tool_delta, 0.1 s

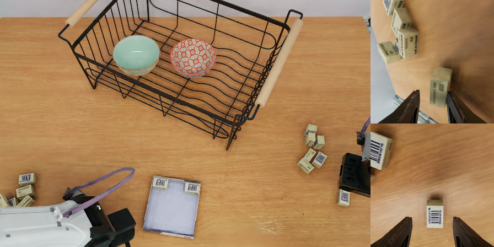R 348 670 226, 3 99 10, 95 1 -31, 40. L -297 692 141, -69 66 29, 59 75 -28, 28. Camera 721, 0 87 49, 100 0 0

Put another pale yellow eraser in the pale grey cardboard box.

R500500500500500500500 L509484484461508495501
